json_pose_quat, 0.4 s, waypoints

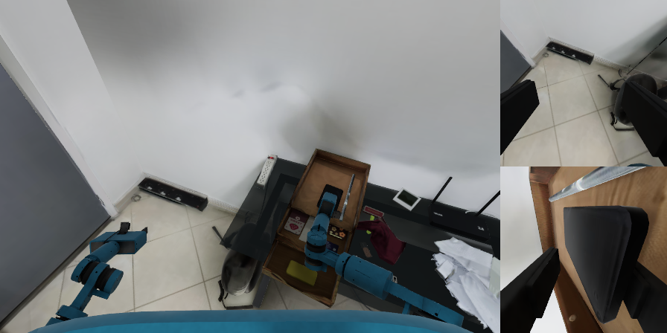R 640 -316 152, 77 -40 -49, -44 22 -87, 46. L 534 433 132, 76 4 -65, 3 -100 -2, 72. Base. Camera 61 -1 935, 71 0 -70, -1 -100 0
{"right": {"position": [0.640, -0.316, 0.152], "rotation": [0.261, -0.451, 0.737, -0.431], "gripper": 0.046}, "left": {"position": [0.534, 0.433, 0.132], "rotation": [0.015, -0.909, -0.010, -0.415], "gripper": 0.072}, "base": [0.000, 0.000, 0.000]}

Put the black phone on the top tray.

{"right": {"position": [0.623, -0.311, 0.153], "rotation": [0.258, -0.446, 0.740, -0.433]}, "left": {"rotation": [0.015, -0.909, -0.010, -0.416]}}
